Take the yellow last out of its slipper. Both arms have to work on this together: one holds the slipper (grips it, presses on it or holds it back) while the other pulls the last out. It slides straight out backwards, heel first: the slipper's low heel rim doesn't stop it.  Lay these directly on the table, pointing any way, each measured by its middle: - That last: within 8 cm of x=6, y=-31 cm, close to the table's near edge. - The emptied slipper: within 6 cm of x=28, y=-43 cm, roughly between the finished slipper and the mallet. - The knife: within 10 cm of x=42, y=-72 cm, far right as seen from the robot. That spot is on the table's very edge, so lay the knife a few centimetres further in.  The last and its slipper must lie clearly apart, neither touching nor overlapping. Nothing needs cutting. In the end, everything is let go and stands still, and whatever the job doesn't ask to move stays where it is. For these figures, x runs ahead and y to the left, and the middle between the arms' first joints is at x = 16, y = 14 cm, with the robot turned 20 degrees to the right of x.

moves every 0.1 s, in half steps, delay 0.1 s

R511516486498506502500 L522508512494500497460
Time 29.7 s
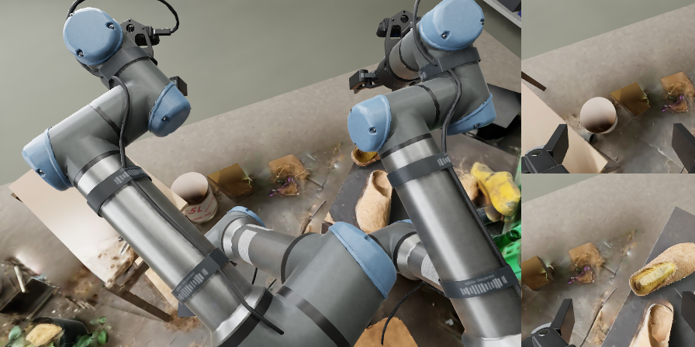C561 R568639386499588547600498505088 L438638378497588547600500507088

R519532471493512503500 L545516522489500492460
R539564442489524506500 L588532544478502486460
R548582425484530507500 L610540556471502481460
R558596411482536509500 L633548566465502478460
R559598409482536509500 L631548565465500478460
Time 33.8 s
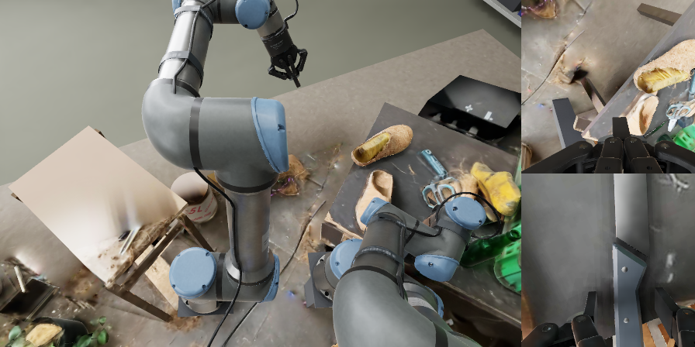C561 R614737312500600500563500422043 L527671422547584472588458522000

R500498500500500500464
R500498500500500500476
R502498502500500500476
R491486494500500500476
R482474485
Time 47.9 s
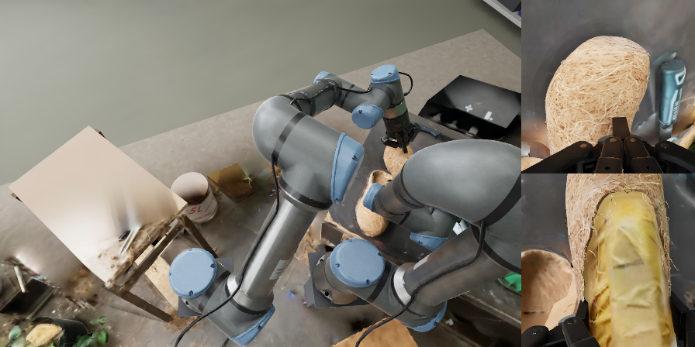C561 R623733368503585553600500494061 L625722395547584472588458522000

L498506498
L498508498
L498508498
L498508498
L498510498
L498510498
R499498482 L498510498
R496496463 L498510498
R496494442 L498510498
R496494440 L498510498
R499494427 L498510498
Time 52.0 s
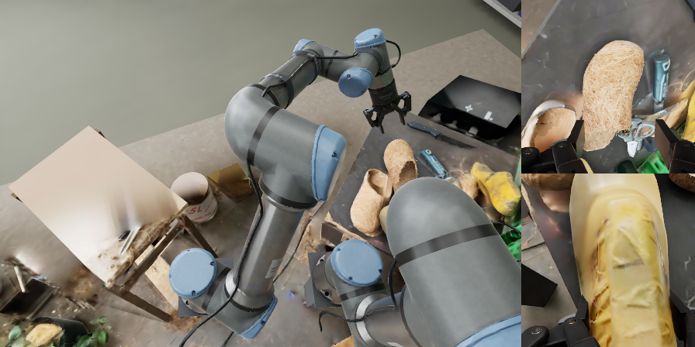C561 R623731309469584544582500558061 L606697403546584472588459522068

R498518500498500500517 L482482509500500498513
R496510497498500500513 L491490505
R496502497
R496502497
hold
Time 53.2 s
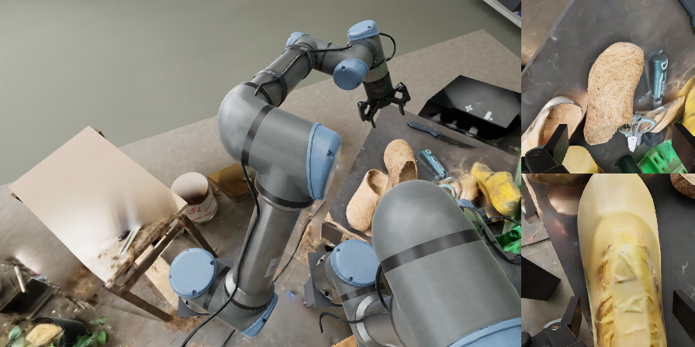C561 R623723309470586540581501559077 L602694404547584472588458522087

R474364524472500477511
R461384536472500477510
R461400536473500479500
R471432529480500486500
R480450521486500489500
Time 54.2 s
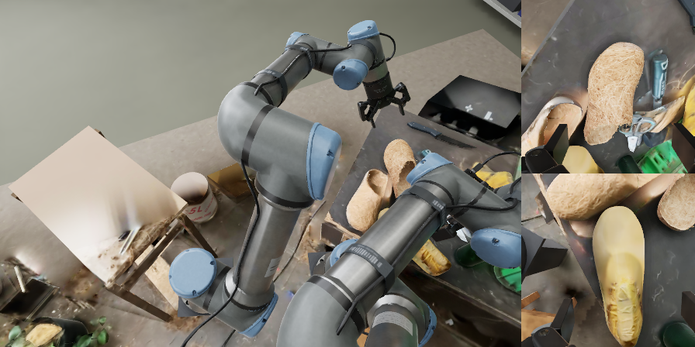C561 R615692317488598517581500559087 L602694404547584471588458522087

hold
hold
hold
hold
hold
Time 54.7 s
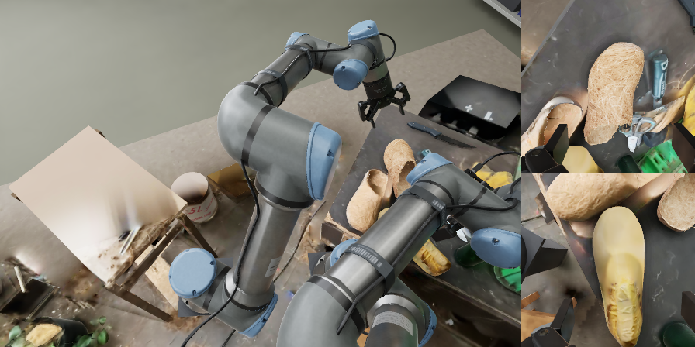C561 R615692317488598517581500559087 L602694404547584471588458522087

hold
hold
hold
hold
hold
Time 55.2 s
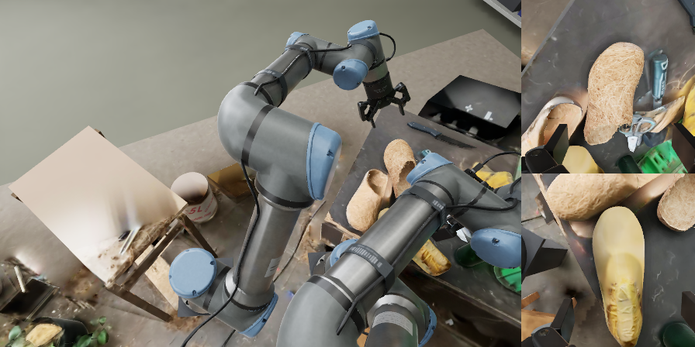C561 R615692317488598517581500559087 L602694404547584471588458522087

done
